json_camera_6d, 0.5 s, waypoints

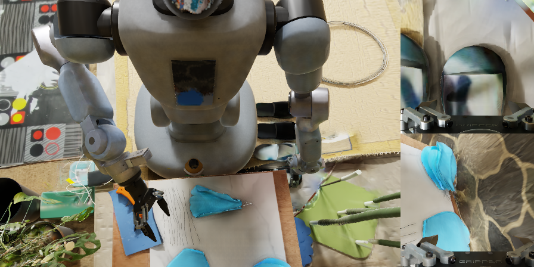R -106 271 815, 46 85 27, -24 41 -88, 103. L 434 207 1420, -1 33 94, 3 94 -33, 102. Camera 1441, 1 -31 -95
{"right": {"position": [-0.106, 0.271, 0.815], "rotation": [0.856, -0.341, -0.389, -0.238, 0.408, -0.881], "gripper": 0.103}, "left": {"position": [0.434, 0.207, 1.420], "rotation": [0.999, -0.028, 0.024, 0.034, 0.942, -0.333], "gripper": 0.102}}

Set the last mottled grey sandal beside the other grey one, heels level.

{"right": {"position": [-0.106, 0.271, 0.815], "rotation": [0.856, -0.342, -0.389, -0.238, 0.408, -0.881], "gripper": 0.103}, "left": {"position": [0.424, 0.126, 1.324], "rotation": [0.999, -0.028, 0.018, 0.032, 0.939, -0.342], "gripper": 0.103}}
